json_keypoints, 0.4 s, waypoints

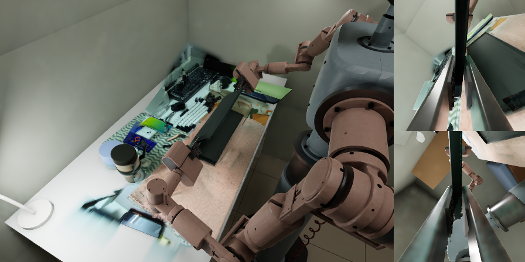R 384 -286 164, -7 100 6, -71 -1 -70, 8. L 438 58 109, 6 -100 -7, -71 1 -70, 8. Camera 137 677 822, 32 -65 -69, -90 -44 0
{"right": {"points": [392.4, -405.4, 156.7, 394.4, -285.8, 173.6, 374.4, -286.0, 153.8]}, "left": {"points": [430.7, 177.4, 117.4, 427.6, 58.0, 99.3, 447.7, 57.8, 119.1]}}

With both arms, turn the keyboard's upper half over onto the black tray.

{"right": {"points": [388.6, -405.1, 149.0, 383.8, -285.3, 162.5, 372.1, -285.8, 141.0]}, "left": {"points": [437.4, 177.0, 122.6, 439.6, 57.8, 104.1, 451.6, 57.2, 126.0]}}
